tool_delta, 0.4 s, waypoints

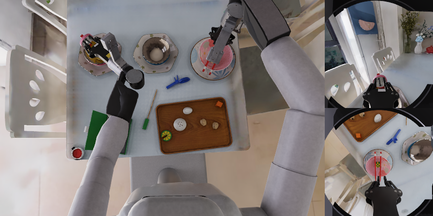R 209 836 380, -1 100 0, -89 -1 45, 15. L -294 880 408, -75 14 65, 67 19 72, 24. Camera 1012, 0 99 15, 100 0 0

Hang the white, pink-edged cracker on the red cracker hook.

R500500500500500500499 L502498507500500500499
